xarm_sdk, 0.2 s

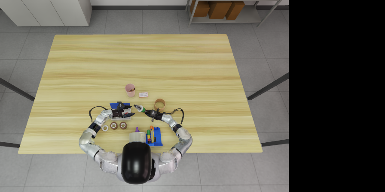R 336 -46 78, 41 83 -39, -91 36 -19, 20. L 323 56 161, 29 -90 -31, 85 40 -34, 59. Camera 14 -26 1101, 40 0 -92, 0 -100 0
right.set_servo_cartesian([335.5, -46.4, 78.0, -154.2, 64.3, -87.9])
right.set_gripper_position(199)
left.set_servo_cartesian([323.1, 56.4, 160.8, -132.6, 62.5, 158.8])
left.set_gripper_position(597)

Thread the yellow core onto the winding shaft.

right.set_servo_cartesian([335.5, -46.2, 78.1, -154.2, 64.4, -87.9])
right.set_gripper_position(0)
left.set_servo_cartesian([320.5, 75.4, 157.4, -147.8, 58.8, 143.0])
left.set_gripper_position(596)
